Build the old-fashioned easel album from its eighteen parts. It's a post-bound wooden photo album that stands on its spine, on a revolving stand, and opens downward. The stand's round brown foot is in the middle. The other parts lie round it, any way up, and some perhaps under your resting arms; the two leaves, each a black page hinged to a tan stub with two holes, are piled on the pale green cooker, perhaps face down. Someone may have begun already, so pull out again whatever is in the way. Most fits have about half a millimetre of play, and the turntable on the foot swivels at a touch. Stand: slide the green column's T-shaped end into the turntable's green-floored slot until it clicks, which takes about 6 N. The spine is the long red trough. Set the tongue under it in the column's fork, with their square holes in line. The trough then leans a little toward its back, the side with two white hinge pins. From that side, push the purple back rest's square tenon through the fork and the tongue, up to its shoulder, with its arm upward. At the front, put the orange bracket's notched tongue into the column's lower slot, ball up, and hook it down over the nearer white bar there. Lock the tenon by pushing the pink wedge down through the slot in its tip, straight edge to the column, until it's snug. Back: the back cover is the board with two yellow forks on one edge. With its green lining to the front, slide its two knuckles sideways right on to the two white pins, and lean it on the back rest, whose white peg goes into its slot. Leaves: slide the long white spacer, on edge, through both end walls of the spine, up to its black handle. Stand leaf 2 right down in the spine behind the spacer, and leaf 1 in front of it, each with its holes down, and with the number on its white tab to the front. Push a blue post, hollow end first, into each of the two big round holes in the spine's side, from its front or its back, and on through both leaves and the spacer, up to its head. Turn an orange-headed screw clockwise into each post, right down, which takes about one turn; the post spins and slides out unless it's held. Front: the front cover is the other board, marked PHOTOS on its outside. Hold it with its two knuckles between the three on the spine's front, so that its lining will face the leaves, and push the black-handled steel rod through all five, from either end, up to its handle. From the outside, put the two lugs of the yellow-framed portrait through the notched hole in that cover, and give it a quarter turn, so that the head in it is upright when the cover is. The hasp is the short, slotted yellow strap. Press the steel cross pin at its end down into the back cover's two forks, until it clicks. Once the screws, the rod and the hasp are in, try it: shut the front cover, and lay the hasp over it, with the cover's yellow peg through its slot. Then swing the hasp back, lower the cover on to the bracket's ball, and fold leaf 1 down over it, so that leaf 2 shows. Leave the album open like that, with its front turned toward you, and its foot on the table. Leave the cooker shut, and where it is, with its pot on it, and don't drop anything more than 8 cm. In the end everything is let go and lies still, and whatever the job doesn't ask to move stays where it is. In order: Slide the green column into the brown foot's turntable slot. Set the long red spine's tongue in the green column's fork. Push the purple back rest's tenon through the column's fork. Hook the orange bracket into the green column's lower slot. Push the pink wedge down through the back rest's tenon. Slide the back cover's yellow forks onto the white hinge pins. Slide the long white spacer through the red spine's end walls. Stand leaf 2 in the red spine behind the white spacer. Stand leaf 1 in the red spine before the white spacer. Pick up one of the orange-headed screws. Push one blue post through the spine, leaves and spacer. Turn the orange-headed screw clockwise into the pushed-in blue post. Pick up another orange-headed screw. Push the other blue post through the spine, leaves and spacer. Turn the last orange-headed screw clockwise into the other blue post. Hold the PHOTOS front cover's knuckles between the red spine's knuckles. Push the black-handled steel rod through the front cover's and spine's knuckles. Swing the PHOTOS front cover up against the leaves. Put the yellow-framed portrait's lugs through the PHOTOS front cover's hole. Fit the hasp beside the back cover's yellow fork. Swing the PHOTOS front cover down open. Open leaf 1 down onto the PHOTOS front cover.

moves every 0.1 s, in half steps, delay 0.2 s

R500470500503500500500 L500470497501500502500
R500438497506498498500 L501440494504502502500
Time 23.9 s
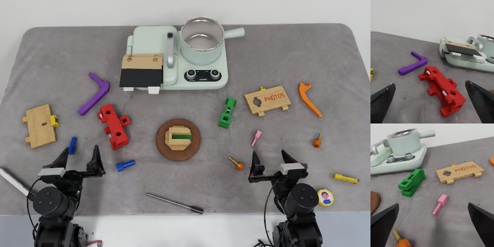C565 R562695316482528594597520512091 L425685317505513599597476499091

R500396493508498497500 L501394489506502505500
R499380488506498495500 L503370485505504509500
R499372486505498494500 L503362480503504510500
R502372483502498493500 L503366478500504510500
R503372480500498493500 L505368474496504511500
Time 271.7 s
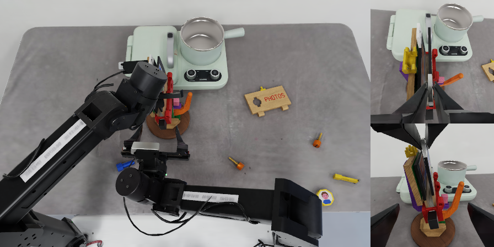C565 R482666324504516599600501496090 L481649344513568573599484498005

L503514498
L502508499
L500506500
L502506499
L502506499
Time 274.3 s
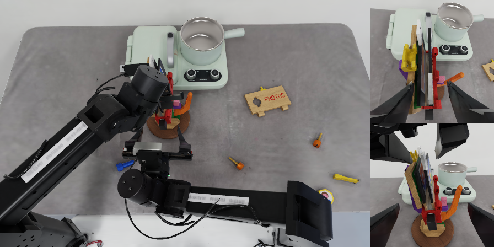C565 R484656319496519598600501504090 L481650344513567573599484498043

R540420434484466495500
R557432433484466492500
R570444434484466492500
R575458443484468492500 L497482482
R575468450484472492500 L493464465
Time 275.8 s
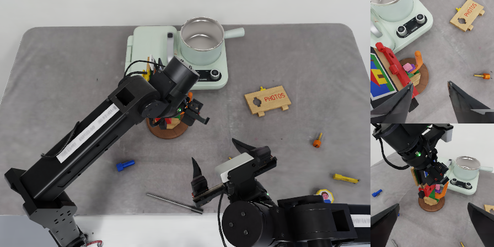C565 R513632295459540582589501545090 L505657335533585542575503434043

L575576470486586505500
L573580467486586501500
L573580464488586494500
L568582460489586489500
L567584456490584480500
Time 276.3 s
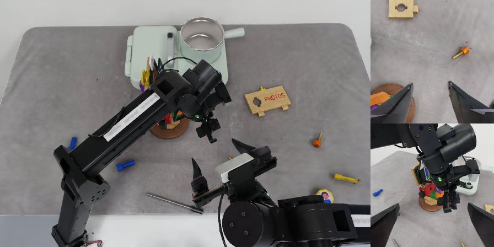C565 R513632294458541581589501545090 L523676329544589506519497402043

L567584456490584475500
L560584456490578470500
L551582455490572467500
L541566461493558468500
L533556464494548469500
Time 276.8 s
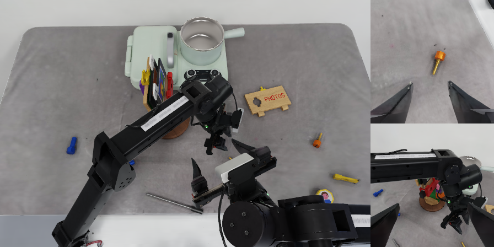C565 R513632294458541581589502545090 L536697320551580470458493409043

L524542472493536475500
L518536474491528479500
L509518483493516488500
L504502489494508492500
L501498492494504495500
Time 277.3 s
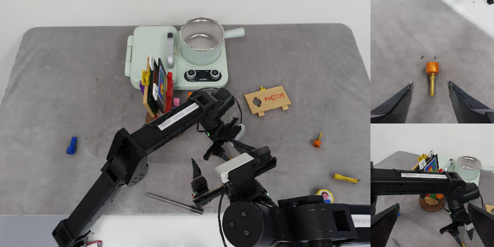C565 R513632294458541581589502545090 L540707315554571455436501423043

L500498490493502498500
L501500492493502498500
L498500491493502498500
L498500491493502498500
L500500490492502499500
L501498492493502498500
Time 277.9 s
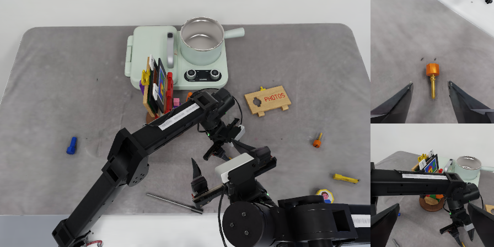C565 R513632294458541581589502545090 L541707315554571455435502424043

L498498491492502499500
L498502491492502499500
L498502491492500499500
L498502491493500500500
L498502491493500500500
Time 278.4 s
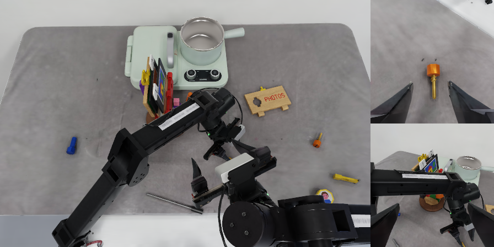C565 R513632294458541581589502545090 L541707315555571455435502424043

L498500491493500500500
L498500491493502500500
L508512484493502498500
L516524475492500499500
L515520476492500499500
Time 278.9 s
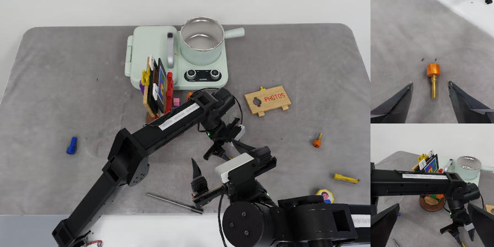C565 R513632294458541581589502545090 L541707315555571455435502424043

L514516479494500499500
L514518482493500500500
L513518480493500500500
L511518481493500500500
L506516488493500500500
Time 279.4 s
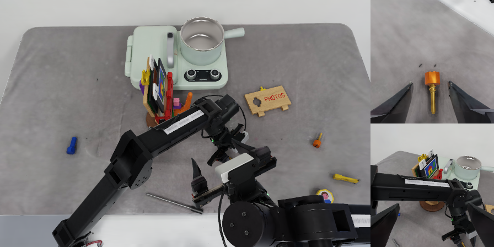C565 R513632294458541581589502545090 L545712311555570455435502424043

L506516488493500500500
L506518485493502500500
L507516482493502500500
L505516484493500500500
L501510489
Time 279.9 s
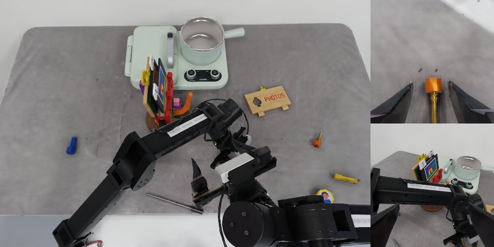C565 R513632294458541581589502545090 L547714310555570454434502424043

L500506490
L500502493
L500500493
L498500491
L498500491
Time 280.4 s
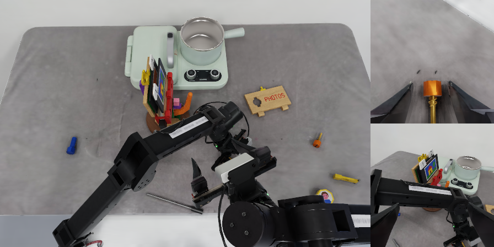C565 R513632294458541581589502545090 L547716309555570455435502424043

L498502491
L497500492
L497500492
L498500491
L498500491
L497500492
L497500492
L498500491496502501460
L498500491496502501460
L497500492496502501472
L498500494494502499479
L498500494494502499479
L498500494494502499479
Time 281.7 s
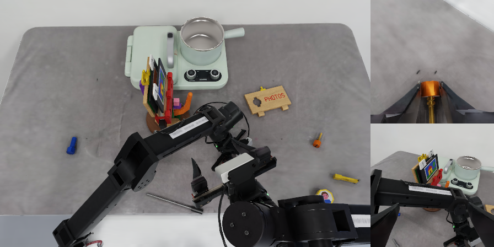C565 R513632294458541581589502545090 L547715309555570455435502424022

L497500492493500500490
L497500492493500500490
L500500493493500500490
L498500494494502499490
L497500492494502499490
L497502492493502500490
L498502491493500500490
L498502491494500499490
L498502494494502499490
L498500494
L497500492493502500490
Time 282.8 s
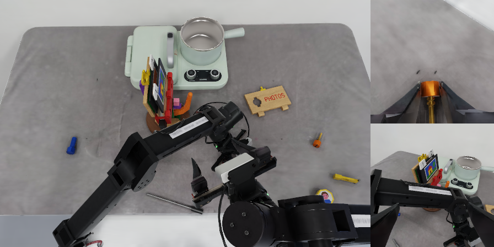C565 R513632294458541581589502545090 L547716309555570455435502424022

L498502491493500500490
L498502491494500499490
L500502493494500499490
L498500494494502499490
L498500494493502500490
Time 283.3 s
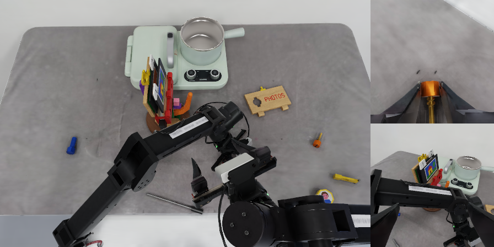C565 R513632294458541581589502545090 L547716309555570455435502424022

R500500500500500500460 L497474492493502500490
R500500500500500500460 L495448491493502500490
R500500500500500500468 L491414512494494492490
R500500500500500500487 L486390534496486485490
R500500500500500500495 L478374550494480479490
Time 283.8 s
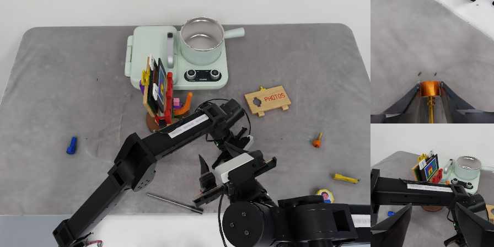C565 R513632294458541581589502545048 L547708310555570455435502424022

L471374550493478478490
R502512506485502507500 L465374542492480476490
R505522509470506513500 L464374538492482476490
R510532520454508523500 L462380532493484478490
R512536529444506528500 L460386526494486479490
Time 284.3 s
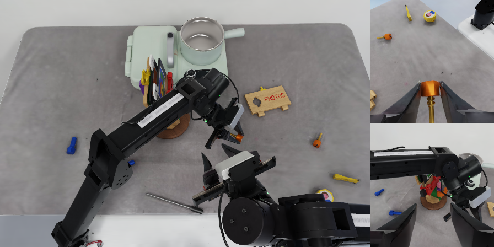C565 R513634295458546578590509543044 L540678324573560468452513413022

R512528531447500533500 L464400515494490479490
R508516530452496537500 L467416510494492482490
R506506531464492538500 L475440504495494486490
R503500530471488538500 L480456500494496489490
R507496535481486537500 L490474497494500492490
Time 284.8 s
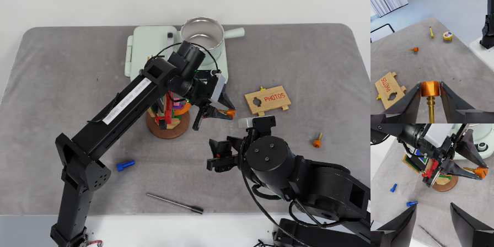C565 R518640306445561557583550525044 L531656330584550479465519408022

R512494539485484537500 L498486494494504495490
R520500543488484537500 L501492492495504496490
R527504545489484539500 L501496492495504496490
R537514545488486540500 L501496492495504496490
R546520543488488540500 L501496492495504496490
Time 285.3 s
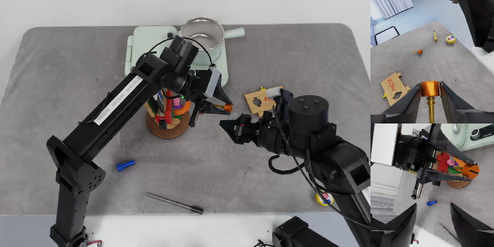C565 R525641316427551546564574519044 L530654331585549479466520408022

R547526535486492538500 L501496492495504496490
R545528529485494537500 L501496492495504496490
R536522520488496530500 L501496492495504496490
R528518514490496523500 L501496492495504496490
R514506505498496514500 L501498494
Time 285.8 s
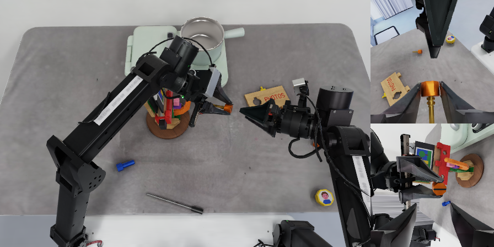C565 R537649325414534538539592505044 L530654330585549479466519408022

R503498500502496506500
R499492498506496501500
R499492498
R499494498
R497494500
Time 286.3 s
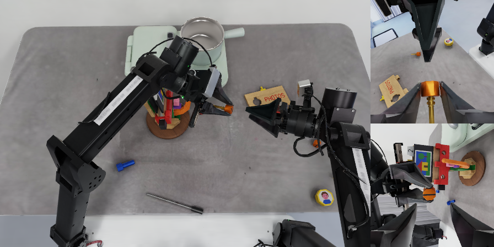C565 R539650326412531537534594504044 L530654330585548477465518408022

R497494500
R500494500
R500494500
R500496500
R500494500
R497494500
R497494500
R500494500
R484500505
R469504512502498503500
R476502511
R480500513
R479502511504502502500
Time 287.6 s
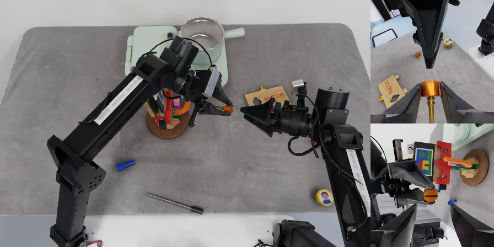C565 R535651327411530536533594504044 L530654330585547477465518408022

R479504511
R484500512
R489498509
R489500509
R489502509
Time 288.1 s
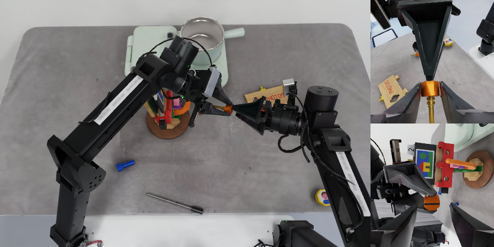C565 R531652329412528537532595505044 L530654330585547477465518408022

R487504510
R488502507
R492500506
R498498504
hold
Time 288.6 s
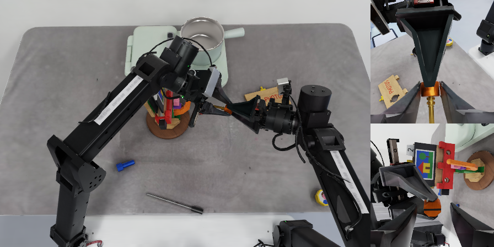C565 R528653330412529537532594505044 L530654330585547477465518408022

hold
hold
R500500503503500500460
R500500503503500500460
R501500502502500499472
R501500502502500499479
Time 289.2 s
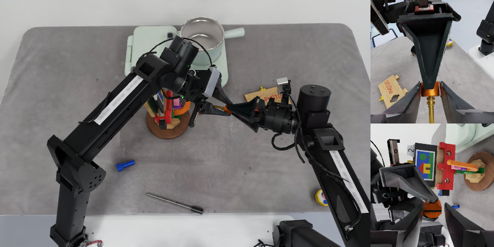C565 R528653330411528537532595505022 L530654330585548477465518408022

R500500500502500499479
R500500500502500499479
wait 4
L500500500500500500521
L500500500500500500521
L500500500500500500516
R499496498
R499496498
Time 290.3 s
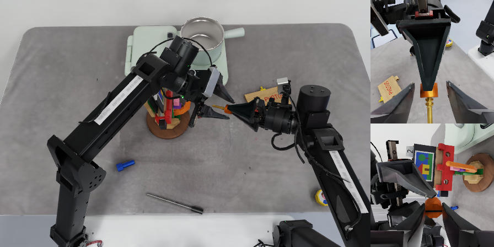C565 R528653330412529538533594506022 L530653329585547476464518408041

R499496498
R499496498
R499496498
R499496498
hold
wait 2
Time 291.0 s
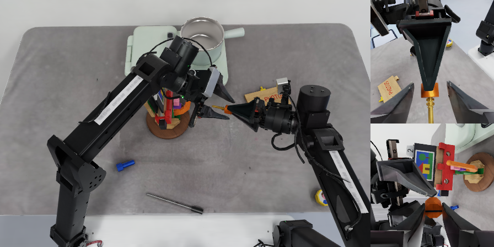C565 R528653330412529537533594506022 L530653329585547476464518408041

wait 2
L476486505500500500505
L456470511500500500505
L424454526500494500500
L407448534500490497500
L390456544502478499500
L383462552503468498500
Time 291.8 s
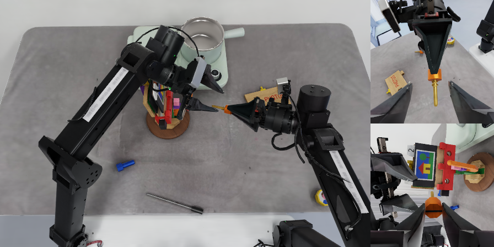C565 R528653330412528537533594506022 L517646336586548482470519407046

L377474549502460499500
L374486546500454503500
L370496534496450505500
L367504524494448505500
L364516514490446507500
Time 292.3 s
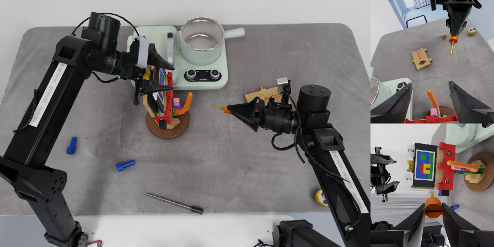C565 R528653330412528537533594506022 L487641347586549512502520402046

L365526505487444510500
L371540493485442509500
L373550486483440508500
L377560478482440506500
L381566473482440506500
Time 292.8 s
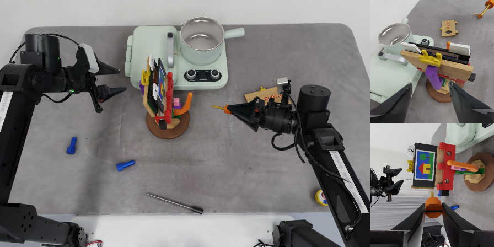C565 R528653330412528537533594506022 L454649347569558543546511412046

L390576466481442505500
L397580461484442505500
L404586458485444504500
L410588455487446503500
L418594452488448504500
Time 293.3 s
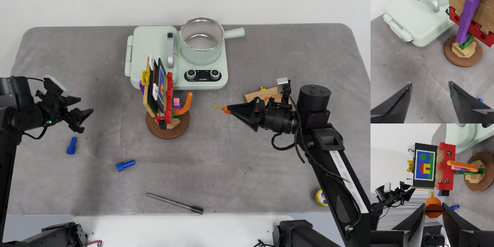C565 R528653330412528537533594506022 L428669338541569560582502442046

L423596449491450505500
L433594446494454502500
L440590448497456502500
L454574457498464504500
L464562462500470503500
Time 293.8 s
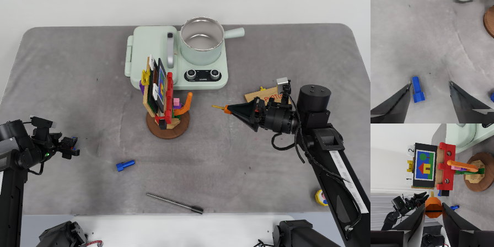C565 R528653330412528537533594506022 L411694324515576563598499479046

L475544474502478503500
L481532479502484503500
L488512494504492502500
L493502500
L497496502
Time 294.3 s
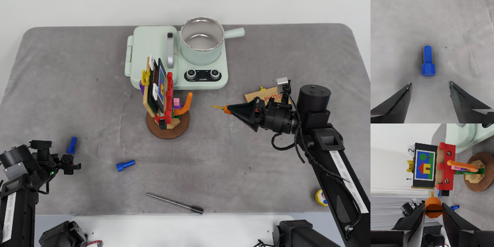C565 R528653330412528537533594506022 L405705317503577563600499496046

hold
hold
hold
L501512512
L503524523
L502520519
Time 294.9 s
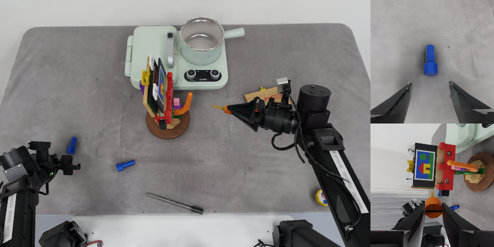C565 R528653330412528537533594506022 L405707318503577564600499496046

L496514518
L496516518
L498518517
L499512516
L499508511502498503500
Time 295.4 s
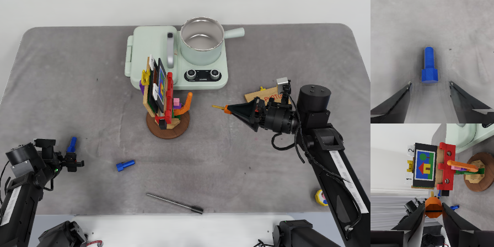C565 R528653330412528537533594506022 L405711321504577564600499496046

L499508511
L499510511
L499510511
L499510511
L498504507
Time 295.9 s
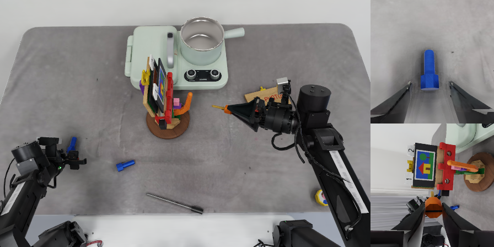C565 R528653330412528537533594506022 L405714324503577564600500496046

hold
hold
hold
L498500501500498500460
L500500500500500500460
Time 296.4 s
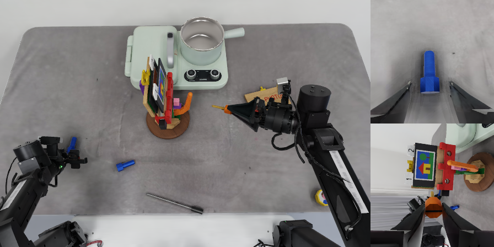C565 R528653330412528537533594506022 L405715325502577564600500496046

L500500500500500500469
L500500500500500500477
L500500500500500500477
L500500500500500500477
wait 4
R484508499508498491490 L500476500
R466516498520498480490 L500450500
R449524496536498465490 L524444525509524505490
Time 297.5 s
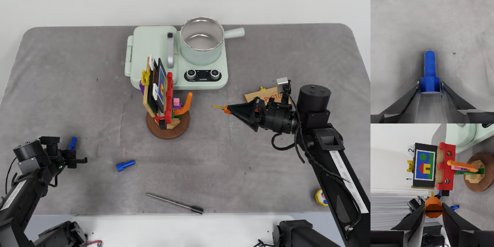C565 R526654330412530537535593509022 L405712325502576564600500497024

R442528494547498456490 L550456542515546509490
R440526488555496450490 L576464553521564511490
R443522485559498449490 L582460561529572515490
R450512481562498450490 L588458559533574517490
R455504477562498450490 L593454555539574518490
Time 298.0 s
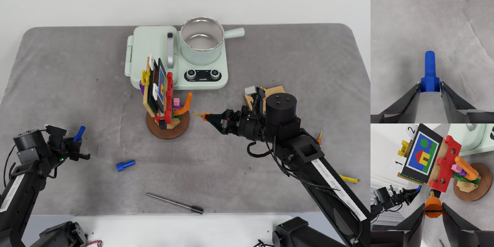C565 R511659325421542544560570540022 L417704333521570569593509463024

R465496474560498454490 L597454547541572517490
R474492472558500458490 L599454540542572516490
R486490475550502467490 L600454532545570516490
R491488479544504471490 L601456523547570515490
R499488486531504478490 L597458514544564511490
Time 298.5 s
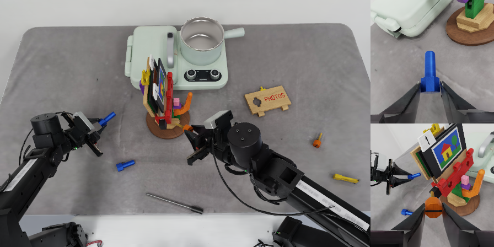C565 R500659316432544559572522566022 L439695342552553566557536426024

R501490489525504483490 L590460506545560509490
R505494496514504489490 L577468501539550508490
R505500504506504495490 L564472498535542506490
R506500505 L549478498525532503490
R505500504 L539482495521524501490
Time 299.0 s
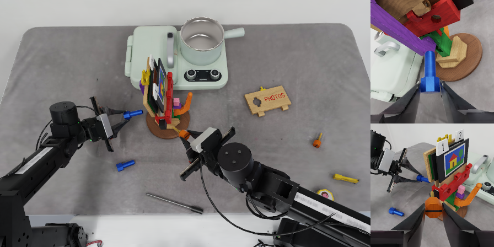C565 R499658313437541566573503568022 L458688343575540553519563425024

R505502504 L522488496513514500490
R506500505 L510494497504508499490
R505502504 L505498496
R505500504 L503498498
R505500504 L503498498
